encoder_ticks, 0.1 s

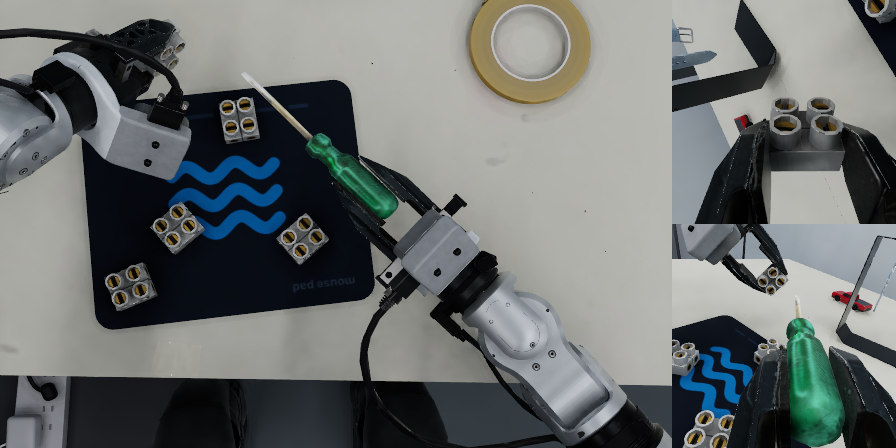R joints -4 -44 28 -26 22 -5 5, 265 -39 112, 70 71 -4, 70 -69 18, 23. L joints -96 73 -109 3 -5 -8 -7, 378 125 98, 59 -48 -65, -50 42 -76, 36. Camera 143 4 728, 14 -4 -99, -1 -100 4
2002,1552,2367,1756,2303,1995,2109,23,952,2878,813,2077,1995,1955,1969,36

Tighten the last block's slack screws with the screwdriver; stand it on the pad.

1957,1589,2408,1747,2260,2043,2078,0,953,2882,818,2075,1994,1954,1982,0
